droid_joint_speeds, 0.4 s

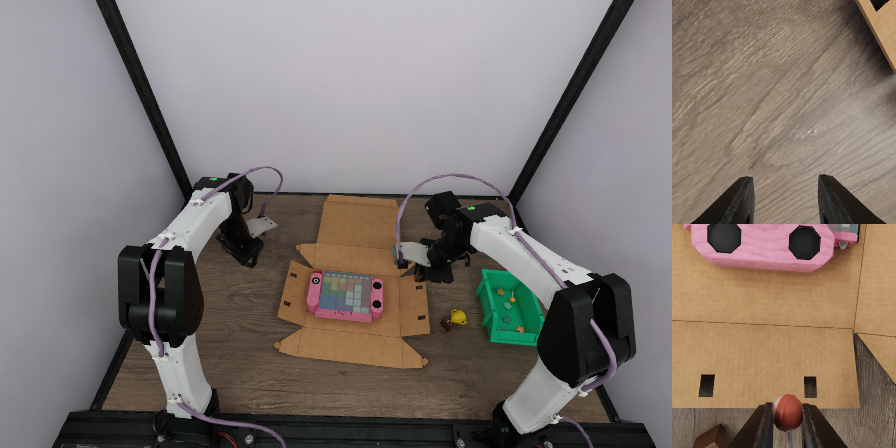R joints 19 97 82 -63 -12 -70, 324 -157 133, 11 26 -96, 99 -2 11, 12. L joints -5 108 95 -74 3 35, 364 269 128, 5 -5 -100, -64 -77 1, 28. Camera -130 48 804, 68 0 -73, 2 -100 1

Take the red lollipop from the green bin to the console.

[0.38, 0.29, 0.29, -0.05, 0.08, -0.36, 0.89, 0.00, 0.00, 0.00, 0.00, 0.00, 0.00, 0.68]
